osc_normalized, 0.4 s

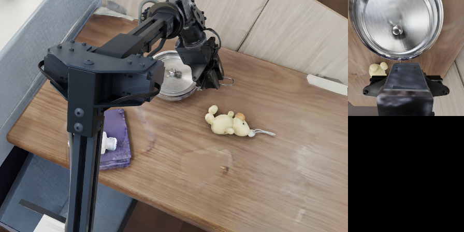R 404 -16 44, 2 -40 -91, 100 6 -1, 18. Camera -4 -120 617, 46 21 -86, 41 -91 0

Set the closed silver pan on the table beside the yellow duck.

[-0.004, 0.000, -0.065, 0.000, 0.000, 0.000, 1.00]
